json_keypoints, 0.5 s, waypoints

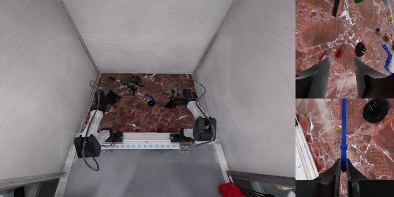R 243 -166 141, 24 87 -43, 71 -46 -53, 8. L 293 241 175, 78 -34 -53, 18 -68 71, 36. Camera -178 4 964, 51 -1 -86, 0 -100 1
{"right": {"points": [214.1, -270.3, 192.9, 232.6, -159.4, 148.8, 252.5, -172.1, 134.0]}, "left": {"points": [199.9, 281.8, 237.6, 298.5, 221.7, 194.5, 288.2, 259.6, 154.6]}}

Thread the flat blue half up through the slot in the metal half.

{"right": {"points": [214.1, -270.3, 192.8, 235.6, -161.1, 146.8, 249.9, -170.3, 136.2]}, "left": {"points": [222.9, 234.8, 195.6, 332.4, 178.5, 198.4, 328.0, 194.9, 145.2]}}
